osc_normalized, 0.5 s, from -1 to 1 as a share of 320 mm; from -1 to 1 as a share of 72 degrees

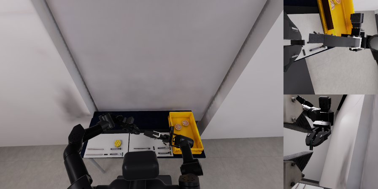R 484 -28 328, 19 96 19, 23 15 -96, 53. L 488 30 335, -10 -72 -68, -97 22 -8, 11. Camera -55 -47 1398, 69 4 -73, 2 -100 -4

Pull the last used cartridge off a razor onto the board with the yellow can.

[0.000, 0.000, 0.000, 0.000, 0.000, 0.000, -0.30, 0.003, 0.044, -0.050, 0.042, 0.011, 0.020, 1.00]
